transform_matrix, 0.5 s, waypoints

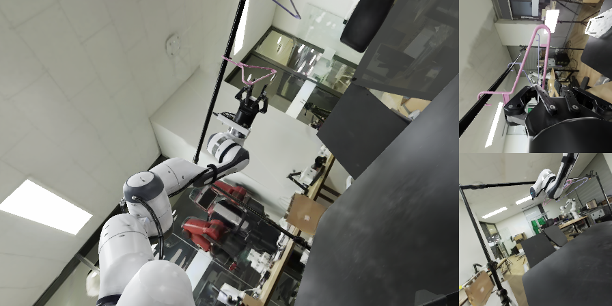R 789 -81 549, 26 -97 0, 0 0 -100, 41. Camera -57 -547 340, 69 70 19, 47 -24 -85
matrix: -0.966 0.004 0.257 0.789 -0.257 0.004 -0.966 -0.081 -0.004 -1.000 -0.003 0.549; gripper: 0.041

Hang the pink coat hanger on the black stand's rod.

matrix: -0.969 -0.001 0.248 0.758 -0.248 0.002 -0.969 -0.030 0.000 -1.000 -0.002 0.562; gripper: 0.040
